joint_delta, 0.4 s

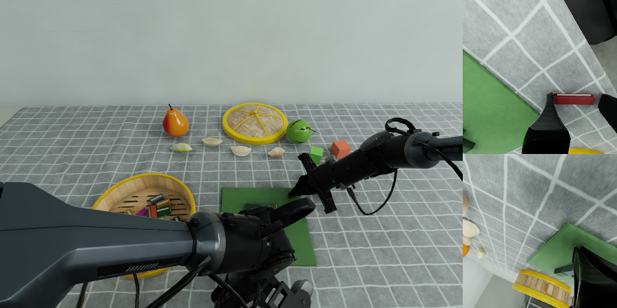R joints 6 117 -66 53 46 33, 381 -130 19, 10 60 -79, -89 -30 -34, 0. L joints -65 109 -68 11 57 59, 167 11 15, 11 14 -98, -76 65 1, 58. Camera 4 27 507, 73 -1 -68, -1 -100 0

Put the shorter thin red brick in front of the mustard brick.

L499502506506489494501
